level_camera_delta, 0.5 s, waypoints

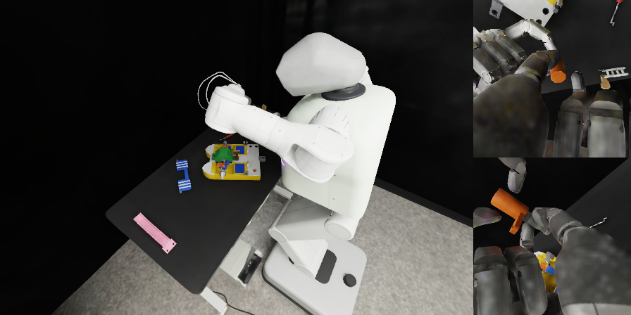R 61 719 917, -65 -17 74, 76 -16 63, 8, tips -40 -87 192, -40 -102 193, -24 -79 96, -4 -83 91, 16 -88 80. L 39 681 917, -3 99 13, 18 -12 98, 28, tips -44 76 197, -44 113 197, -25 76 100, -5 79 94, 14 83 85. Camera 935, 0 74 67, 100 0 0

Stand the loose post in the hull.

R500500500500500500492t500500500i500500500r500500500l500500500 L513502497500500500499r500500500
